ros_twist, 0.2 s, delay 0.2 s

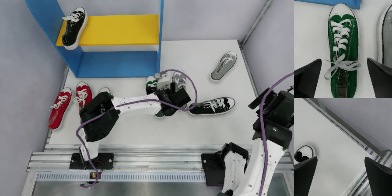R 168 -454 211, 56 -66 -51, -76 -65 0, 86. L 304 -12 107, 84 19 -50, 21 -98 -2, 84. Camera -111 24 859, 47 3 -88, 0 -100 -3

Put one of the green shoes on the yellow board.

right_twist: {linear: {x: 0.000, y: 0.000, z: 0.000}, angular: {x: 0.00, y: 0.00, z: 0.00}}
right_gripper: {position: 0.086}
left_twist: {linear: {x: -0.021, y: 0.034, z: -0.090}, angular: {x: 0.17, y: 0.08, z: 0.00}}
left_gripper: {position: 0.084}
